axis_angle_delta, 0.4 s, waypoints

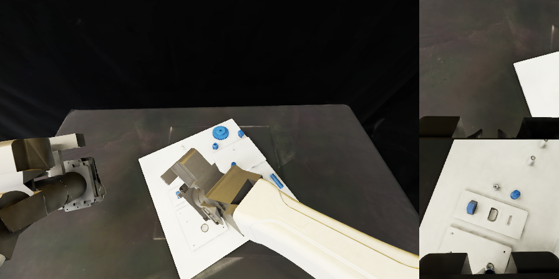R 292 30 51, 29 28 -91, 70 -71 0, 9. L 329 300 113, 57 9 -82, 15 -99 0, 21. Camera 173 26 553, 56 -3 -83, -7 -100 -1

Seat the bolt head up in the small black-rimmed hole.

right position: 0.1 0.1 -0.1; rotation: 0.70 0.04 -0.71 0.5; gripper: 0.0
left rotation: -0.11 0.99 -0.05 0.1; gripper: 2.2
